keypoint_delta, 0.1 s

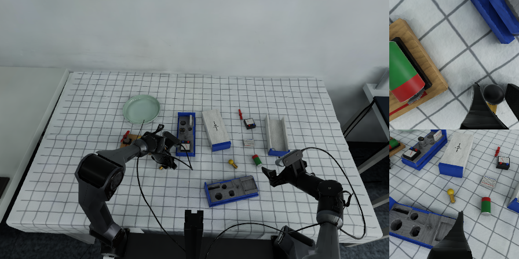R 284 761 358, -40 62 68, 86 1 50, 71. L -116 913 439, 8 99 11, 77 0 -64, 33. Camera 928, 1 83 56, 100 -1 0

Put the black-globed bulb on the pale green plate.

R500500500504500502496500498 L499502499491500508510500492
